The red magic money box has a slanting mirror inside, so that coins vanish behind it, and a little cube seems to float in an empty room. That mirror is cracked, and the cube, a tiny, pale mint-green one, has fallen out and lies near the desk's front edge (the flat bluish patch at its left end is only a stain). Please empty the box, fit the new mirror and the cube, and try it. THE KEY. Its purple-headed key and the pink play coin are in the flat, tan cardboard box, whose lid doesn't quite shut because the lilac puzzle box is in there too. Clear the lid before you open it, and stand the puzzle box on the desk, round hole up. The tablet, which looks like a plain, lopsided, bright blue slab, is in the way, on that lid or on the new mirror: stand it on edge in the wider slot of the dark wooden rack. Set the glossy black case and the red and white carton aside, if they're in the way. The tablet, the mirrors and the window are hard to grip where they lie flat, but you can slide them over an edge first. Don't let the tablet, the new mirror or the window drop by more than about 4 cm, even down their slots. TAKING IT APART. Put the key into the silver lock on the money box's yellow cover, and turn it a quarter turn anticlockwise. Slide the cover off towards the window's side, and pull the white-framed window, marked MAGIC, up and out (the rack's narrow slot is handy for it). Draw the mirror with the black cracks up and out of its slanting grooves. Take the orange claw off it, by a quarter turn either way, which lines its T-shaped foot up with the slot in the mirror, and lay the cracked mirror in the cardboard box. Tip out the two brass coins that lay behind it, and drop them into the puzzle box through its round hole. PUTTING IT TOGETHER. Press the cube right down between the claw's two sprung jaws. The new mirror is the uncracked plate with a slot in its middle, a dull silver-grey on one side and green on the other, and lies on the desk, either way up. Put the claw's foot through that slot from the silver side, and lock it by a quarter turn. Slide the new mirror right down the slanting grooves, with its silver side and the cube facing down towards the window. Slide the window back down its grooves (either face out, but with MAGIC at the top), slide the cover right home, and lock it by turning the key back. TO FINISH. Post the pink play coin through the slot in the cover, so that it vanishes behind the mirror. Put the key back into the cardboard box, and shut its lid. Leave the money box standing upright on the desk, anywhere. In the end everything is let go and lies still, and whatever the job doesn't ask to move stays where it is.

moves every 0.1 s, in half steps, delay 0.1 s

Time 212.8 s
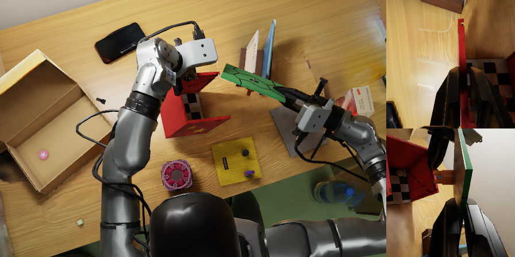C579 R539681304414515548531442575004e587660242 L502701318543590511523501403007e473660268

L492502499
L492502499
L492502501
L494502501
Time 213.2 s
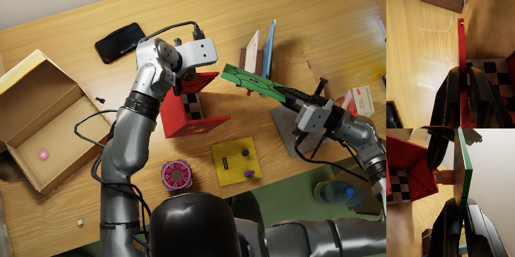C579 R539681304414515548531442575004e587660242 L502701318543590511523501403007e473659268

L494502501
L494502501
L494502499
L494502499
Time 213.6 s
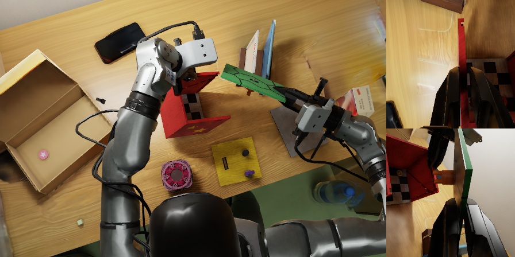C579 R539681304414515548531442575004e587660242 L502701318543590511523501403007e473659268

L494502499
L494502501
L494502501
L494502501
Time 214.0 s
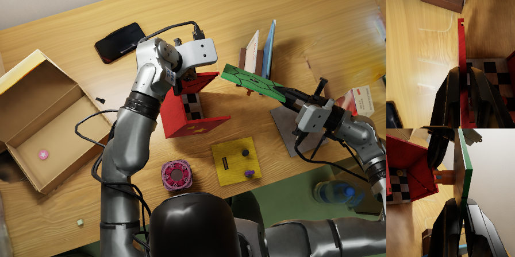C579 R539681304414515548531442575004e587660242 L502701318543590511523501403007e473659268

L494502499
L494502499
L494502499
L494502501
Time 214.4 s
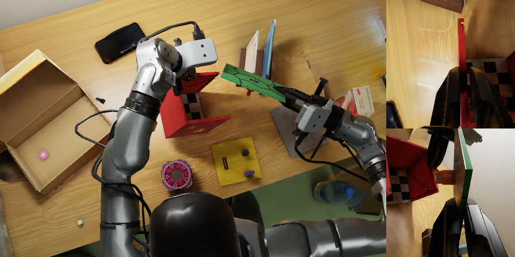C579 R539681304414515548531442575004e587660242 L502701318543590511523501403007e473659268

L494502501
L494502501
L494502499
L494502499
